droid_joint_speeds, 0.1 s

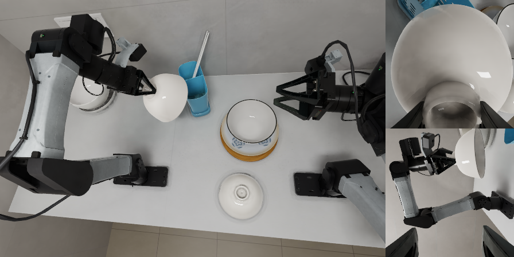R joints 10 36 34 -11 -71 74, 147 -122 307, 14 99 -7, 6 -8 -99, 57. L joints 0 70 81 -89 30 18, 205 228 263, 17 -49 -85, -39 -83 40, 45. Camera -114 -9 727, 39 18 -90, 8 -98 -16

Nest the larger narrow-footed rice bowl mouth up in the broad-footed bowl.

[0.25, -0.57, -0.56, 0.78, 0.49, 0.92, 0.43, -0.34, -0.02, 0.07, 0.05, 0.36, -0.54, 1.00]
